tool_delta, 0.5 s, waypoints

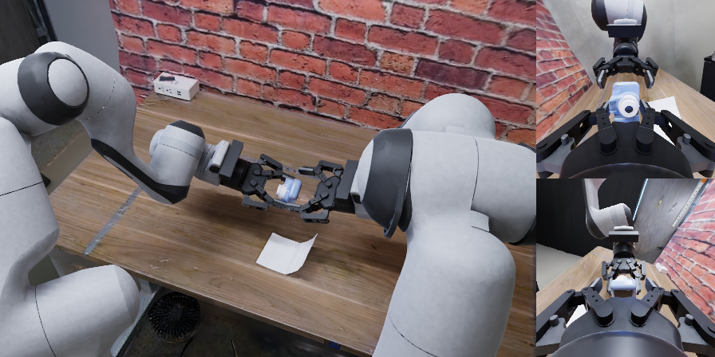R 62 801 779, -87 25 42, 33 -34 88, 85. L 42 835 799, 94 24 -25, -33 34 -88, 53. Camera 981, 0 70 71, 100 0 0

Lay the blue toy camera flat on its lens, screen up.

R500500499500500500456 L499500499500500500460
